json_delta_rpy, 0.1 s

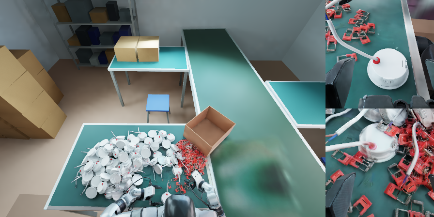R 245 -94 59, 59 57 -57, 69 -72 -2, 76. L 120 89 78, 3 -91 -41, -100 -6 6, 75. Camera -41 54 1085, 65 4 -76, 4 -100 -1

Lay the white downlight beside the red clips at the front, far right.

{"left": {"position": {"x": 1.3, "y": -0.1, "z": -0.1}, "rotation": {"roll": 0.0, "pitch": -0.6, "yaw": -0.6}, "grip": 0.94}}
